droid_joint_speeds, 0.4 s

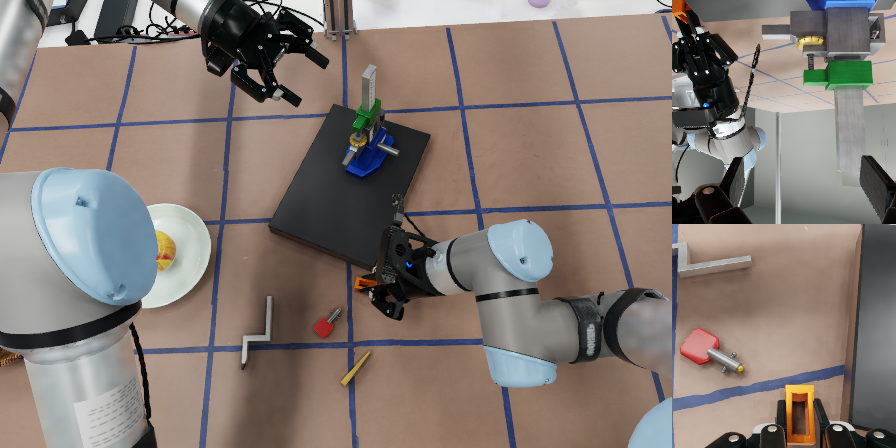R joints 96 -70 138 -170 -55 -69, 410 -39 22, 12 60 -79, 98 -20 0, 21. L joints -89 -141 -42 -139 38 -33, 660 37 249, -47 -80 -39, 86 -51 0, 80. Camera 171 -20 808, 41 4 -91, -2 -100 -5

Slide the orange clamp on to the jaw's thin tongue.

[0.00, -0.17, -0.02, 0.19, 0.00, 0.00, 0.99, 0.00, 0.00, 0.00, 0.00, 0.00, 0.00, 0.10]
